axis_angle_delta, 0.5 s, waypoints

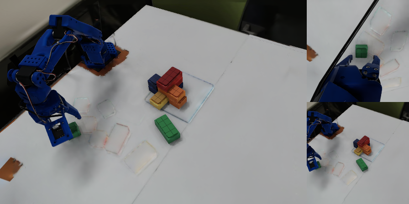R 111 -237 48, 5 -4 -100, 41 91 -2, 47. Camera 515 -321 536, -44 41 -80, 78 62 -11

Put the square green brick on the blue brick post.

position: 0.2 0.0 -0.4; rotation: -0.84 -0.35 0.42 0.4; gripper: 4.8
